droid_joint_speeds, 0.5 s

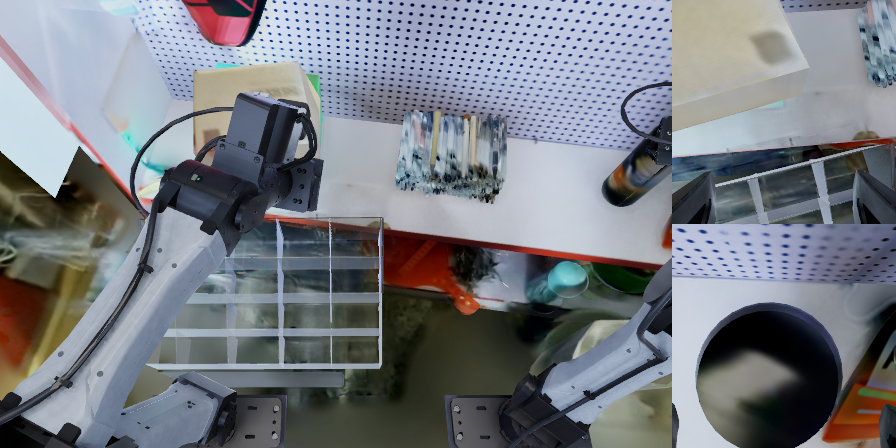R joints -40 110 100 -56 -15 -29, 379 -490 183, 47 -6 -88, -13 -99 0, 97. L joints -24 72 66 -45 -6 -9, 318 110 225, 61 -16 -78, -22 -97 2, 68. Camera -30 34 798, 42 1 -91, 0 -100 -2

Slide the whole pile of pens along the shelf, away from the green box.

[0.02, -0.31, -0.29, 0.06, -0.06, 0.06, 0.11, -0.26, 0.20, -0.18, 0.50, -0.14, -0.07, 0.42]
